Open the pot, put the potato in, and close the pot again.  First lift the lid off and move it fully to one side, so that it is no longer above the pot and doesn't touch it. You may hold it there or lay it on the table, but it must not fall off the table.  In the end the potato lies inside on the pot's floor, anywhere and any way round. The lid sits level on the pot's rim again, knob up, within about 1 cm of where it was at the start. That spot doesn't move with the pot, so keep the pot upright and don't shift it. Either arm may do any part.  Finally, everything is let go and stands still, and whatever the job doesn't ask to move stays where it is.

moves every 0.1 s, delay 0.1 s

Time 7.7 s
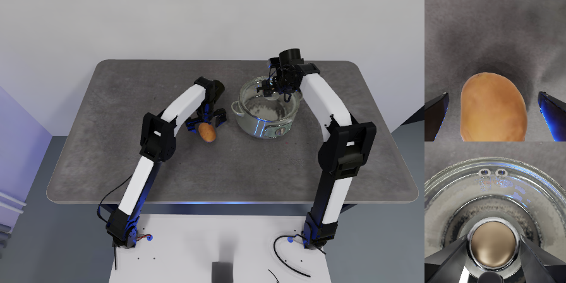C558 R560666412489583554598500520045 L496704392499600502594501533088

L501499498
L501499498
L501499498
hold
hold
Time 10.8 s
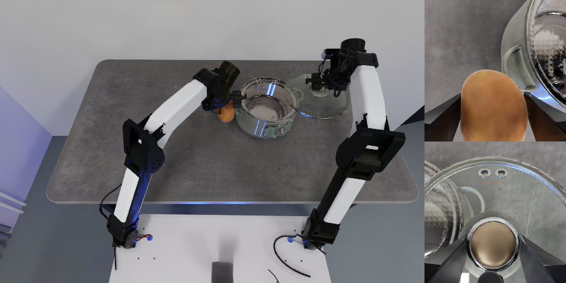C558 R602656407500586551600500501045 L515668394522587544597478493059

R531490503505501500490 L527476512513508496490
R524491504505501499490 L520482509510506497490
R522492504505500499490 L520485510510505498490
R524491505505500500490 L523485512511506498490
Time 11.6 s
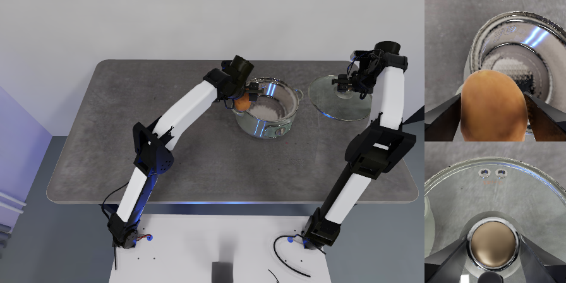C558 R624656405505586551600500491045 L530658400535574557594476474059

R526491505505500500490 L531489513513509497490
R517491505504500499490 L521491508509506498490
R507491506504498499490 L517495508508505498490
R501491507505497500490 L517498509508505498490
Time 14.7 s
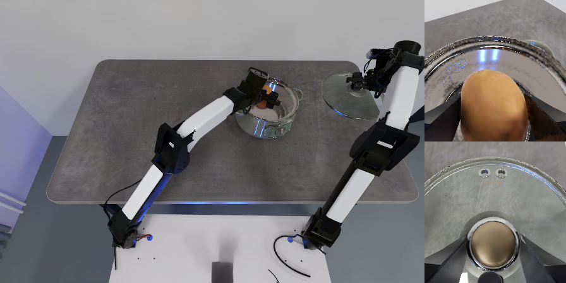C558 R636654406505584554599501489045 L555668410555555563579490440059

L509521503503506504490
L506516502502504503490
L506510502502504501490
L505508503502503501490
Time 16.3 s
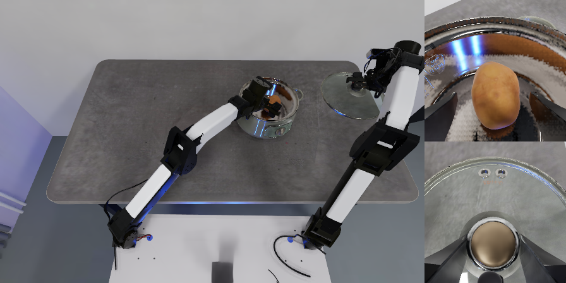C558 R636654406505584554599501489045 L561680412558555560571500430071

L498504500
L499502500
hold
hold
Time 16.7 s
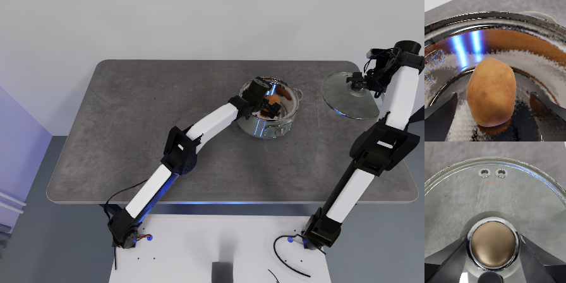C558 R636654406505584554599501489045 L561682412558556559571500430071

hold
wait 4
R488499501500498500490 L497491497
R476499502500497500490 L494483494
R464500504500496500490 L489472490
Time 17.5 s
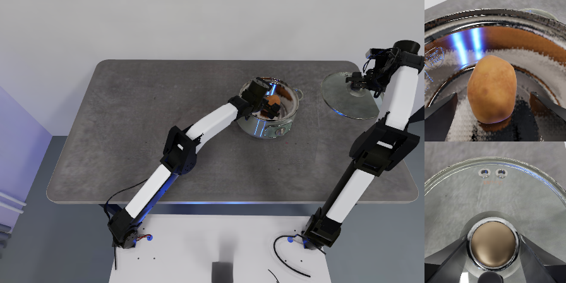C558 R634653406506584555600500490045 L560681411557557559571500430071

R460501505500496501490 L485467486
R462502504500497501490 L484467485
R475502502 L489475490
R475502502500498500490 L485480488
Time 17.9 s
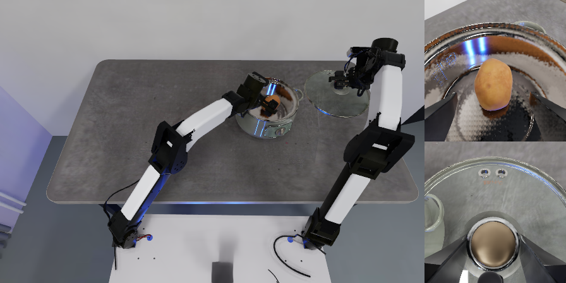C558 R619653407501583555600500498045 L554670407558557559571500430071

R471502503500498500490 L479483483499499500500
R463502503499497500490 L475477481
R470502503500497501490 L482478488
R473502502499498501490 L481484487501498498500
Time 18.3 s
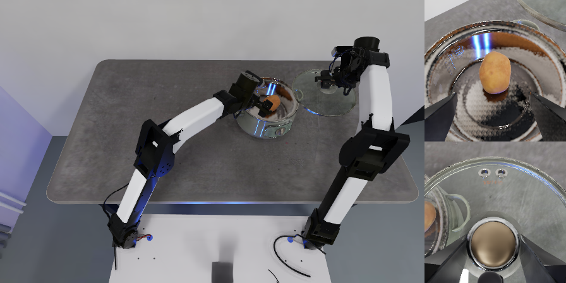C558 R607653408499583555600500503045 L547664400557557559572500430071

R472502502499499500490 L475490483500498500500
R463502503499497500490 L471486480500497500500
R471502502 L479484487
R473502502500498501490 L479489488
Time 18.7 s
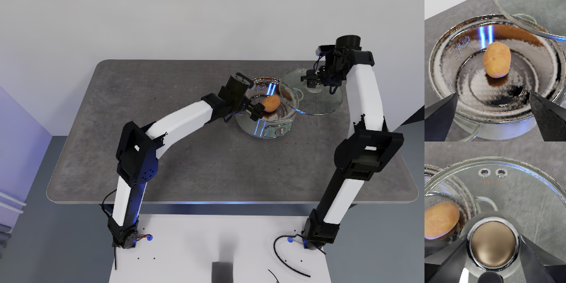C558 R594652409496583555600500508045 L538660393556558559573500431071

R473502503500499500490 L475495486500497499500
R464502504500497500490 L471493484500497499500
R471501503 L479491490
R473502503499498500490 L486493493
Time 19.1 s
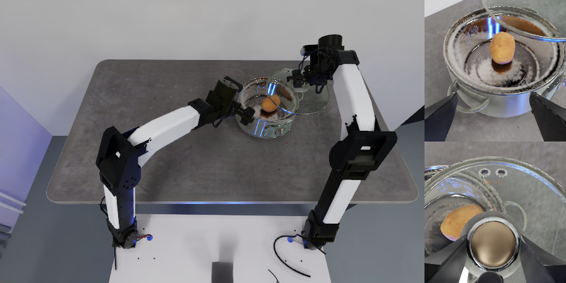C558 R584652410494583555599500512045 L530659387554559560574500433071

R473504505499499499490 L489496494500498500500
R465507504499498499490 L488496494
R472508502 L490496496
R477512503499499500490 L495497498
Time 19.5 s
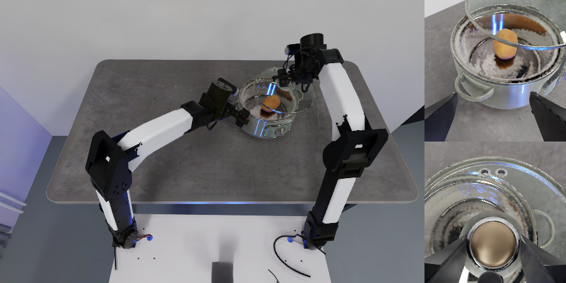C558 R570652411490583555598500518045 L525658384554559561575500434071

R482516505499500499490 L498497500
R482518505499499499490 L498498500
R486516503 L498497500
R494516502 L498497500
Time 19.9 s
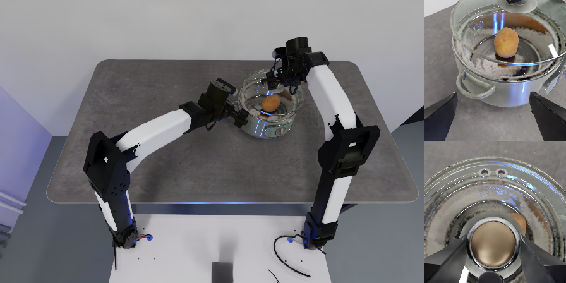C558 R561656412488583554598500521045 L524658384554559561575500434071

R500517503 L499498500
R502516502
R502511502
R502508502
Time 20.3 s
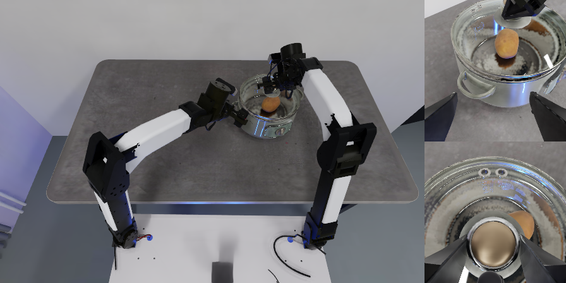C558 R560662412488584553598500521045 L524657384553558561576500434071

R502508501
R502508501
R502509501
R502507501
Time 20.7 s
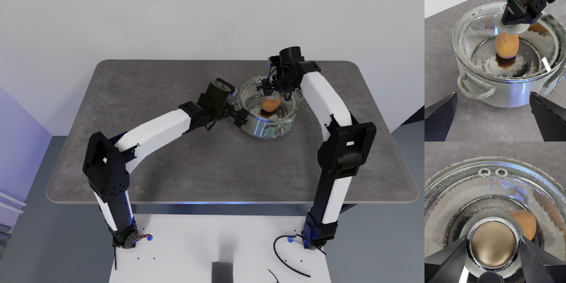C558 R560665412488584553598500521045 L524657384553558561576500435071

R502504500
R502502500
R502501500
R502502500
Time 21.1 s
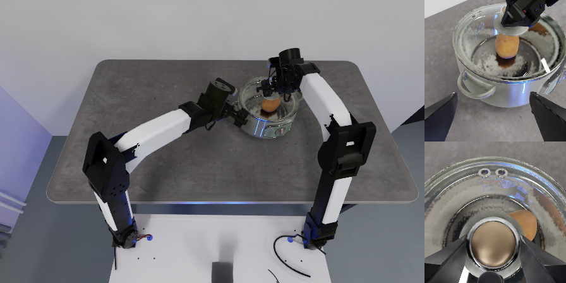C558 R560665412488584554598500521045 L524657384553558561576500435071

R502502500
R502502500
hold
hold
R501501500500500500518
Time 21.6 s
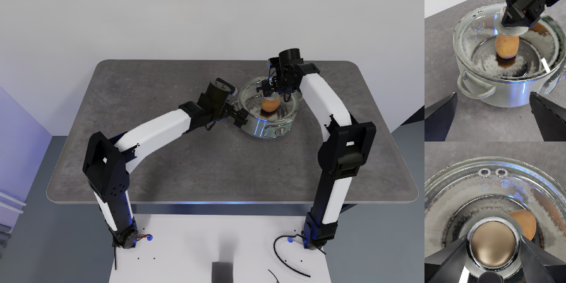C558 R560666412489584554598500520045 L524657384553558561576500435071

R501501500500500500518
R501501500500500500516
R502510495496500499500
R502513494495500499500
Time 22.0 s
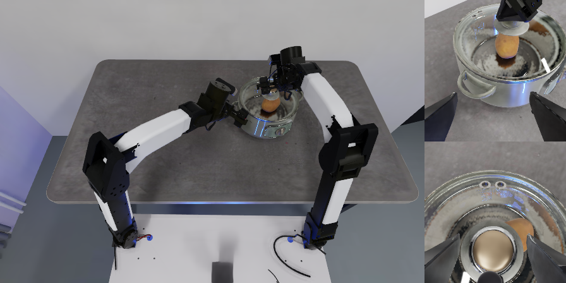C558 R560662413488581558598500520062 L524657384553558561576500435071

R502511495496500499500
R501507497
R501496494499500499527
R502488490499500500527
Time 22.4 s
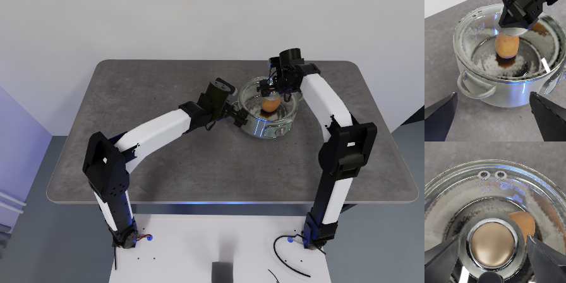C558 R560665412489583555598500520067 L524657384553558561576500435071

R503475484500500500516
R504466480
R504471482
R503480486
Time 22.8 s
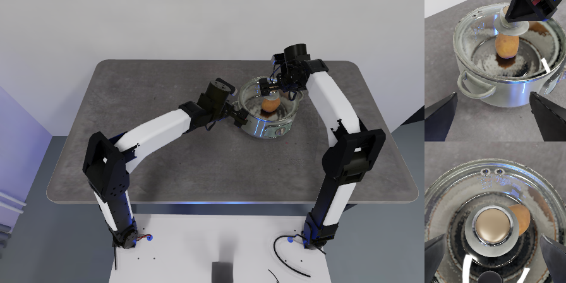C558 R562657407489583555598500520087 L524657384553558561576500435071

R502492492
R501496496
R500497499
R500498500
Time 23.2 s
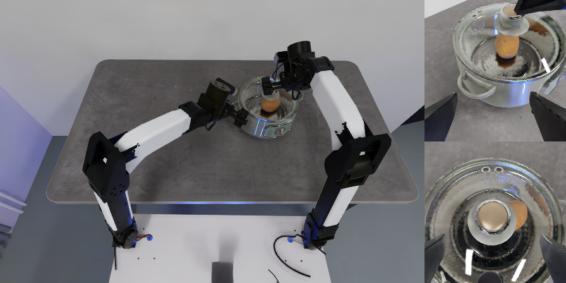C558 R562654404489583554598500520087 L524657384553558561576500435071

R500497500
R500497500
R500498500
hold
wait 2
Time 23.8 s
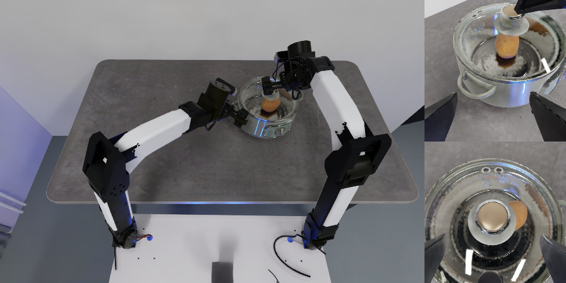C558 R562653404489583554598500520087 L524657384553558561576500435071

hold
hold
hold
hold
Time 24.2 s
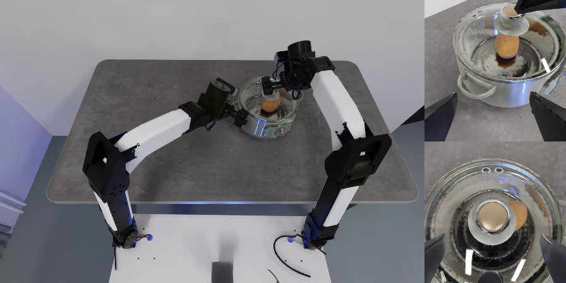C558 R562653404489583554598500520087 L524657384553558561576500435071

hold
hold
hold
hold
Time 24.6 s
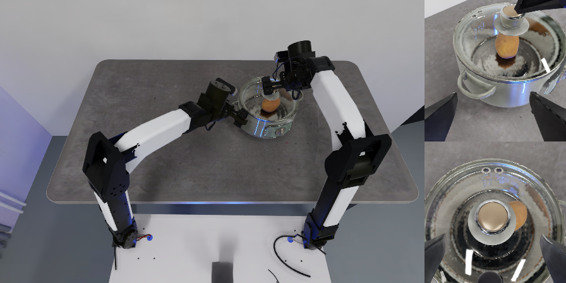C558 R562653404489583555598500520087 L524657384553558561576500435071

done
